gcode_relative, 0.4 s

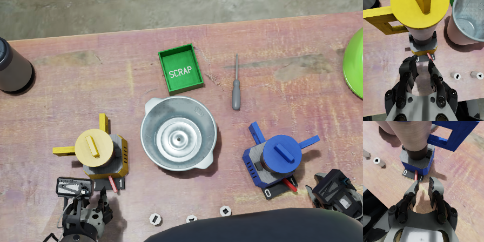R 239 -278 89, 61 47 -64, 62 -78 1, 25. L 266 211 113, 72 -10 -69, -15 -99 -1, 24. Camera 194 27 1082, 22 -2 -98, -9 -100 0

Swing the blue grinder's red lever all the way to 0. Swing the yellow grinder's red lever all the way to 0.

T1 G91 G1 X-10.3 Y7.8 Z-7.1 A0.0 B0.3 C1.1 S23.8
T2 G91 G1 X-5.7 Y-14.6 Z-19.0 A-0.8 B-3.0 C0.5 S23.8
